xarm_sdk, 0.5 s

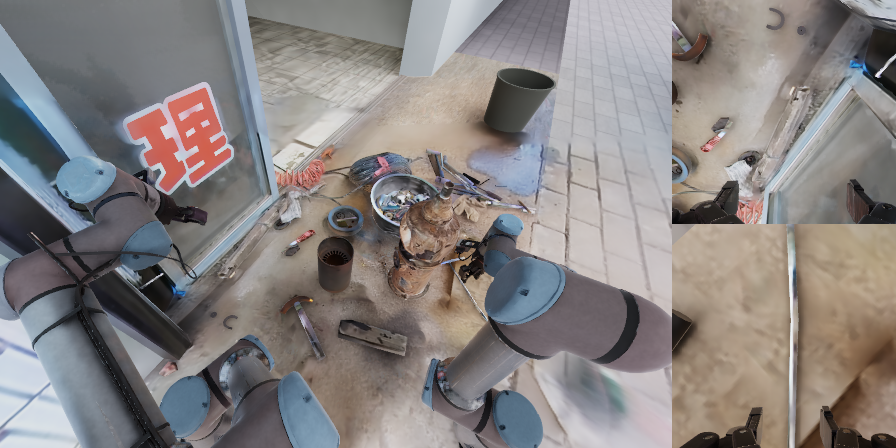R 463 -462 62, 0 0 -100, -31 95 0, 49. L 383 449 419, 49 -1 -87, 0 100 -1, 87. Camera -100 52 981, 66 0 -75, 3 -100 3
right.set_servo_cartesian([463.0, -461.5, 61.8, 179.9, 0.1, -162.1])
right.set_gripper_position(480)
left.set_servo_cartesian([382.5, 448.6, 418.7, -179.4, 29.7, -179.7])
left.set_gripper_position(846)

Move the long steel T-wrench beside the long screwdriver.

right.set_servo_cartesian([463.8, -461.1, 50.3, 179.9, -0.3, -161.9])
right.set_gripper_position(481)
